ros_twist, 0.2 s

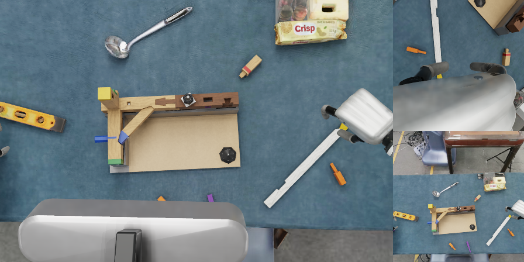R 384 -353 213, -2 28 -96, 72 67 18, 37, tips 3 96 120, -9 129 148, -17 78 93, -35 75 87, -51 83 81. L 365 447 99, 8 -37 -92, 92 39 -7, 46, tips 0 86 126, 19 126 152, 18 81 75, 34 84 74, 51 87 68. Camera 226 -42 1136, 15 0 -99, 0 -100 0

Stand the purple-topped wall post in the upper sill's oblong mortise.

right_twist: {linear: {x: 0.000, y: 0.000, z: 0.000}, angular: {x: 0.00, y: 0.00, z: 0.00}}
right_gripper: {position: 0.042}
right_thumb: {thumb_x: 0.000, thumb_y: 0.000, thumb_z: 0.000}
right_index: {index_x: 0.000, index_y: 0.000, index_z: 0.000}
right_middle: {middle_x: 0.000, middle_y: 0.000, middle_z: 0.000}
right_ring: {ring_x: 0.000, ring_y: 0.000, ring_z: 0.000}
right_little: {little_x: 0.000, little_y: 0.000, little_z: 0.000}
left_twist: {linear: {x: -0.028, y: 0.079, z: -0.027}, angular: {x: 0.40, y: 0.09, z: 0.08}}
left_gripper: {position: 0.052}
left_thumb: {thumb_x: 0.000, thumb_y: 0.000, thumb_z: 0.000}
left_index: {index_x: 0.000, index_y: 0.000, index_z: 0.000}
left_middle: {middle_x: 0.000, middle_y: 0.000, middle_z: 0.000}
left_ring: {ring_x: 0.000, ring_y: 0.000, ring_z: 0.000}
left_little: {little_x: 0.000, little_y: 0.000, little_z: 0.000}
